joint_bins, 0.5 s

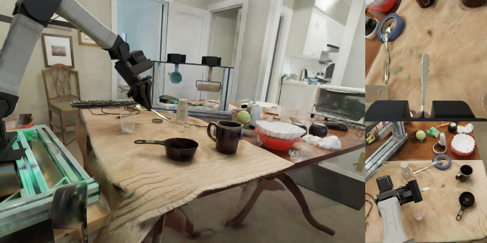R joints 22 113 83 -38 40 91, 451 104 75, 52 -48 -70, -85 -33 -41, 4. Camera 204 -655 232, 45 86 -25, 89 -45 8

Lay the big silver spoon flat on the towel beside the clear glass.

149 135 118 113 134 156 0
